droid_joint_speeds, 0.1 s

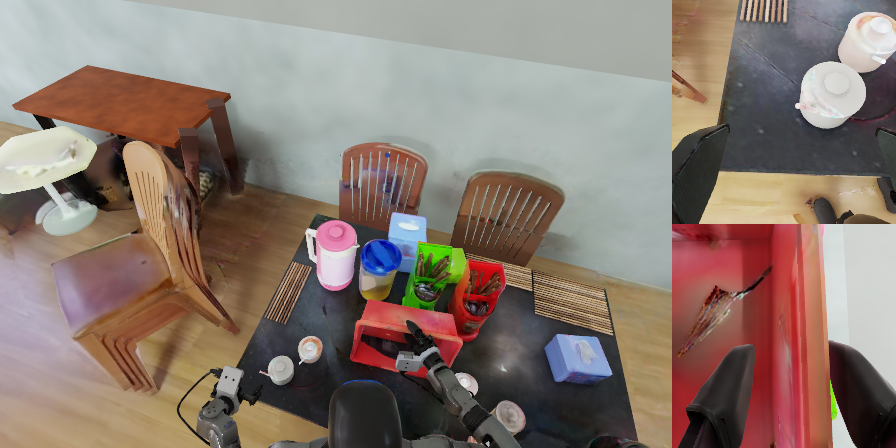R joints -7 -68 15 -25 -23 9 -1, 332 -170 221, 90 41 -16, 19 -4 98, 39. L joints 4 29 44 -28 3 53 -69, 226 278 149, 74 -30 -60, -35 -94 4, 82. Camera -111 69 1151, 67 -4 -74, -4 -100 2

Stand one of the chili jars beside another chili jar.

[0.75, -0.41, -0.54, -0.04, 0.30, -0.52, -0.32, 0.51, -0.20, 0.35, -0.65, 0.10, 0.20, 0.22, 0.12, 0.00]
